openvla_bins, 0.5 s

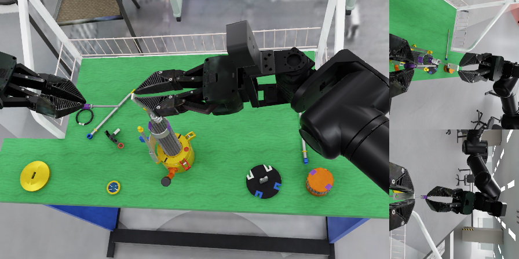R -90 -56 637, -96 9 28, 3 -92 39, 11. L -207 -47 677, 92 27 28, -8 83 -54, 8. Camera 874, -16 -39 -91

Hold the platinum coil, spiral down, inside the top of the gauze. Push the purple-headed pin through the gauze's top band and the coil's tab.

132 135 143 125 118 132 0 141 143 161 128 130 128 0
